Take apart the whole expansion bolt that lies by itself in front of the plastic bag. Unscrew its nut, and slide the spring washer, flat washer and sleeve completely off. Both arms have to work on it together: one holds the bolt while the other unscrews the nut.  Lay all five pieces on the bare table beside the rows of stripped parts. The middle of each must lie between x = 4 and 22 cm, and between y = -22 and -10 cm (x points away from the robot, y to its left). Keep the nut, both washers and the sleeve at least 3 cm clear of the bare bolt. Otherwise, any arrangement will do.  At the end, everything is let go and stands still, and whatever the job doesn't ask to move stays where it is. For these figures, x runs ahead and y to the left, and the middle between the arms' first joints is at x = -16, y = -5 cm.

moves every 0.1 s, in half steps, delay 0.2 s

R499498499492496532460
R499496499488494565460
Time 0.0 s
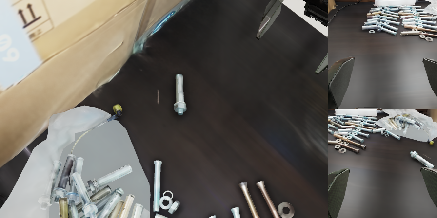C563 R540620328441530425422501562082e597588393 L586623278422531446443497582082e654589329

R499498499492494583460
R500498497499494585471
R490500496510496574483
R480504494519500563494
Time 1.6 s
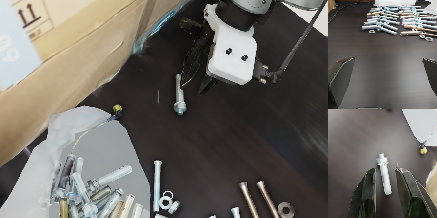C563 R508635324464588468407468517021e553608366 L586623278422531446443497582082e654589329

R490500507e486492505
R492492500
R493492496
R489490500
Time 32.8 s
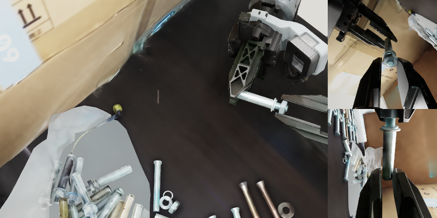C563 R519618310460502408487401504011e570605385 L533614306410514542477568430016e618604272

L501500501621482444490
L503502500625480442490
L501498501625482442490
L501498501625482442490
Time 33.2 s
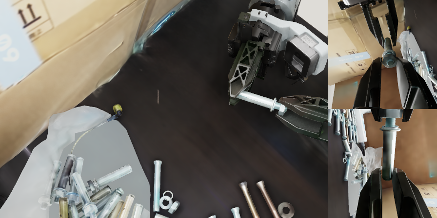C563 R519618310460502408487401504011e570605385 L533615306410514541510599488016e619607276

L501498501625482442490
L503498500625480442490
L503498500624480444490
L503496500624482444490
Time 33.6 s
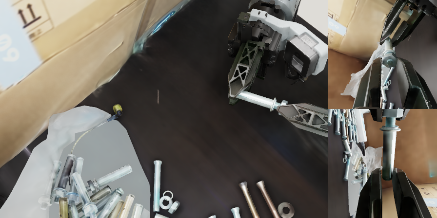C563 R519618310460502408487401504011e570605385 L534616306410515540538571559016e620611283

L503498500624482444490
L504498501622482442490
L504498501622482442490
L504498501622482442490
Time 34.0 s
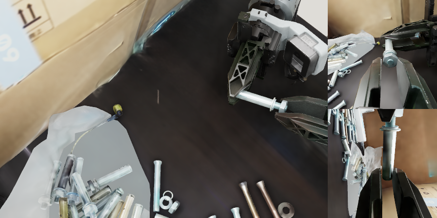C563 R519617310460501409487401504011e570605385 L534616307410516540540496591016e618615292

L504498501604484452490
R503502500e501500501 L506498500560492473490e474502536
R503502500e501500501 L506498500523498489490e493500510
Re501500501 Le504500493
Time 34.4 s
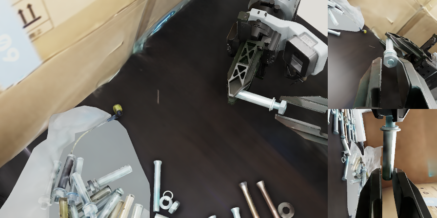C563 R519617310460501408487401504011e570605385 L534615307411518541520434572016e613616301

L499496501526494489490
R497502503e501500501 L497496503526494492515e490500510
L499496501520496495515
L500496503507500499511
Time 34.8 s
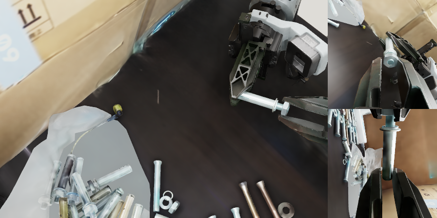C563 R519617310460502408487401504011e570605385 L534615307411518541514425565019e612616302

L500494511480508511500
L498496513453512523500
L498494513416518543500
L497492514396522554500
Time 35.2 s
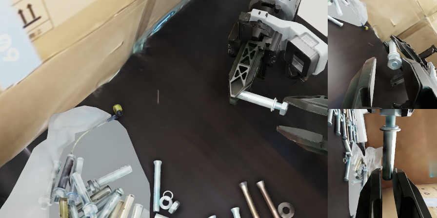C563 R519618310460502408487401503011e570605385 L535616305410519539518434573030e614616300

L500492517382526559500
R500496500 L498494518379526559500
R500496500 L500496517379524559500
L500498514379524559500
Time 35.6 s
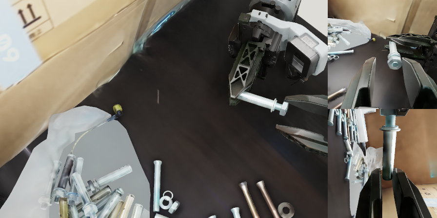C563 R519618310460502408487401503011e570605385 L534615305410517540540501591030e619614290

L501498513377524560500
L503500514378526558500
L504502513378524558500
L503502511378524558500
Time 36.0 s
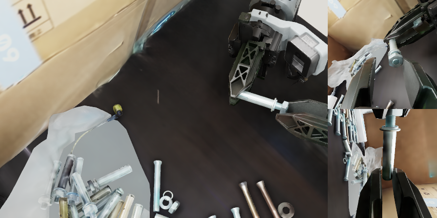C563 R519618310460502408487401504011e570605385 L534615305409515540539567563030e621611282

L504504510378524558500
L504506510376524556500
L504506507376522556500
L504504507376522556500
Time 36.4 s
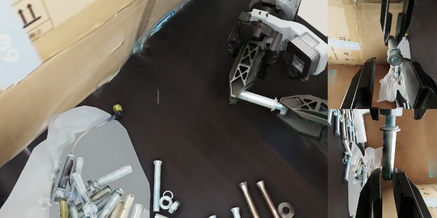C563 R519618310460502408487401504011e570605385 L533614305410513541507598484030e619606275

L503500506395520549500
L501500504412516541500
L501500504449510525500
L501500501477504511500
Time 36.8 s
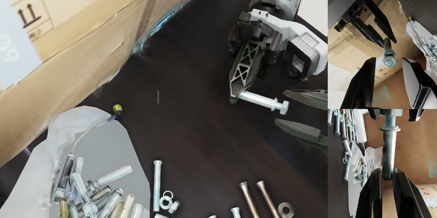C563 R519618310460502408487401504011e570605385 L533614306411514543479571432030e618603271

L501498501494502503500
L501498499
hold
hold
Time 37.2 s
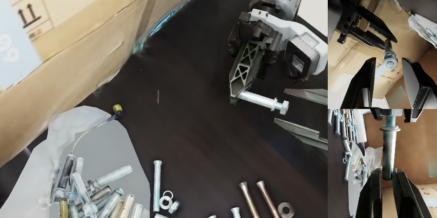C563 R519618310460502408487401504011e570605385 L534614307411515543472558423030e617602271

hold
hold
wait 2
L500500500503500500476
L500500500503500500476
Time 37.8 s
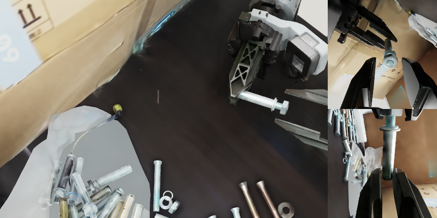C563 R519618310460502408487401504011e570605385 L534614306411515543472557423030e617602270

L499502499527494488487
L500500500551492475491
L500500500588486459491e504508510
L500500500610482449491
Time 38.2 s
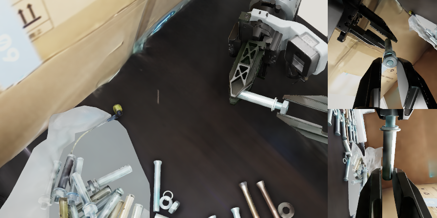C563 R519618310460502408487401504011e570605385 L534614306411514543477567430016e618603271

L500500500622480442490
L500500500624480441490
L500498500625480442490
L500498500625480442490
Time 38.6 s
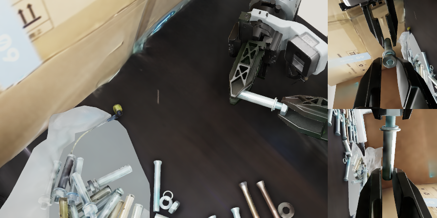C563 R519618310460502408487401504011e570605385 L534615306410514542505597478016e619605273

L501498499625480442490
L501498499625480442490
L500496500625480442490
L500498500624480441490e499528559
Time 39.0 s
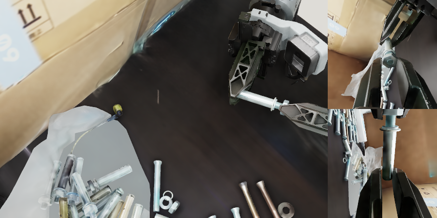C563 R519618310460502408487401504011e570605385 L534615306410515541538572558016e620610281

L501498499622480442490e493526562
L504498499622480442490
L504498499621482444490
L503498500622480442490
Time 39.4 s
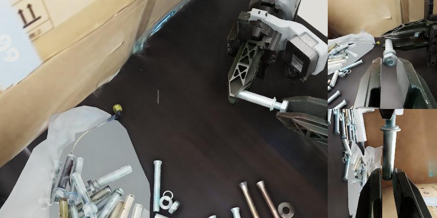C563 R519617310460501409487401504011e570605385 L534615307410517541541498591016e619614291

L503498500604484452490
L506500500587486460490
L504498501551494478515
L503498503526496489515
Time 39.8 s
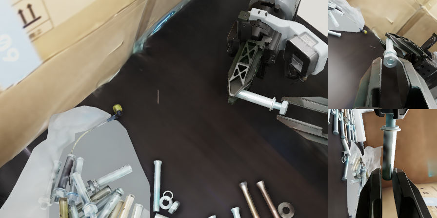C563 R519617310460501409488401504010e570605385 L534615307411518541522438575016e614616299

L501498504483504508511
R496498501 L501498516456514523500
R496498501 L500496517417520541500
R496498501 L498496518396522551500
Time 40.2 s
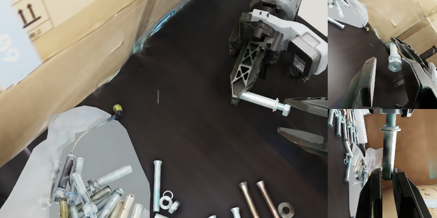C563 R520618310461502408487401503010e570605385 L535615305410519539516431571030e613616301

R497498500 L500496520383524558500
R497496500 L501496521380526558500
L500498520380526558500
L501502516379524556500
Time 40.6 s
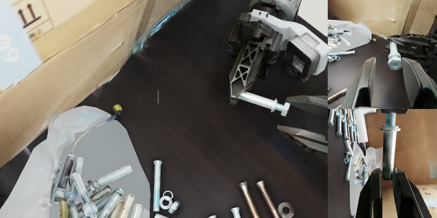C563 R519618310460503408487401503010e570605385 L534614305409516539540503591030e620614290

L501506513379524556500
L503504514379524556500
L503502517382526556500
L504504513382524556500
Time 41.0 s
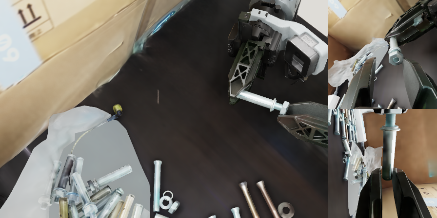C563 R519618310460501408487401504010e570605385 L534614305409515540536575555030e621610281

L505506511379524556500
L504508510379522556500
L504508510378522555500
L504504510379522556500
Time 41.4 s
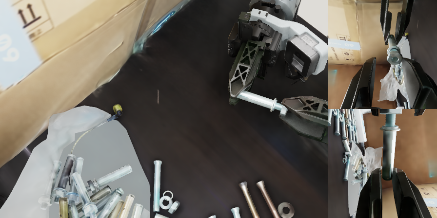C563 R519618310460502408487401504010e570605385 L534614305410513541507598483030e619606275

L501502507396520548500
L501502504415516541500
L501502504450510523500
L503502503477504511500
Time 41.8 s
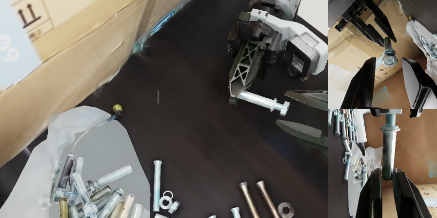C563 R519618310460502408487401504010e570605385 L534614306411514544476566429030e618603271

L500500503494500503500
hold
hold
hold
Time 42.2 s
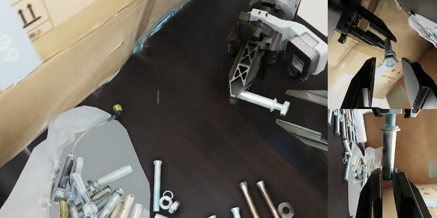C563 R519618310460502408487401504010e570605385 L534614306411515543472557423030e618603271

hold
L500498500503502500476
L500498500504504499476
L500498500528500486488
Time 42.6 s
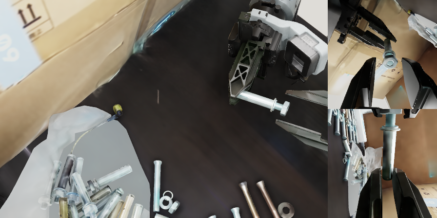C563 R519618310460502408487401504010e570605385 L534614306411515544472557423019e618603271

L500500500551494475490
L500500500587486457490
L500500500610482446490
L500500500625480440490
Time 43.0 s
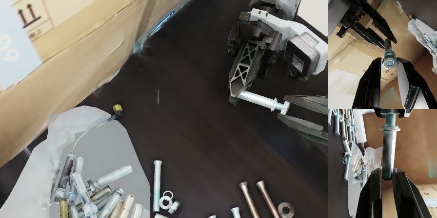C563 R519618310460502408487401504010e570605385 L534614306411514544482577439017e618604272

L500498500628480440490
L500498500628480440490
L501498499627480438490
L501498499628480437490
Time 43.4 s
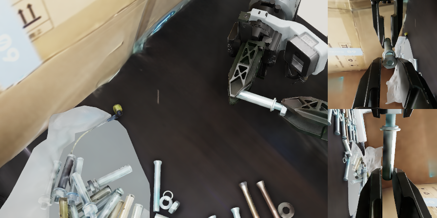C563 R519618310460502408487401504010e570605385 L534615306410514542520598509017e620607277

L501496499630480438490
L501498499628480440490
L501498499627480438490
L501498499627480438490
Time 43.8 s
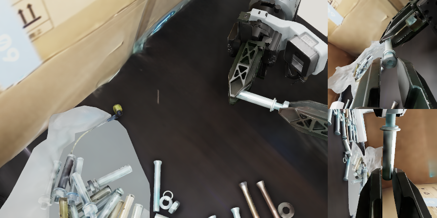C563 R519618310460502408487401504010e570605385 L534615306410515542543550575017e620612284

L503500500627480438490
L506500500625480440490
L506500500624482438490
L506500500605486448490
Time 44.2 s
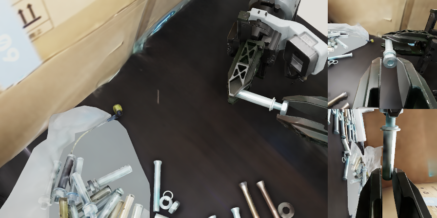C563 R519617310459501409487401504010e570605385 L534615307411517542535468588017e617615293

Re500500500 L506500503563492470490e473502532
L504500501550494477490
L501498501531496486514
L500498503521498490514
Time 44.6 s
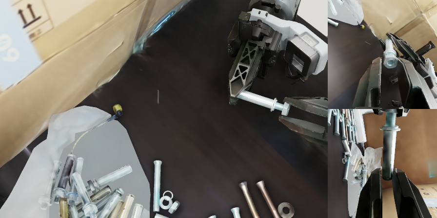C563 R519618310460502408487401504010e570605385 L535615307411518543515424563017e612616301

L500498503481504510510
R496500501 L500496511454512525500
R496500501 L498494513414518544500
R496500501 L497494517393522556500
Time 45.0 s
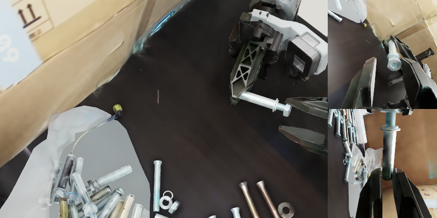C563 R520618310461502408487401503010e570605385 L535615305411519541515427566030e613616300

L497492520379526562500
L498494518377526563500
L500496517376526562500
L500498517375526563500
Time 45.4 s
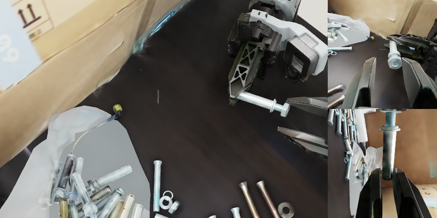C563 R519618310460502408487401503010e570605385 L535615305410517541540494591030e619614290

L500500514375526563500
L503500514375526563500
L504500513376526562500
L503502511376524562500
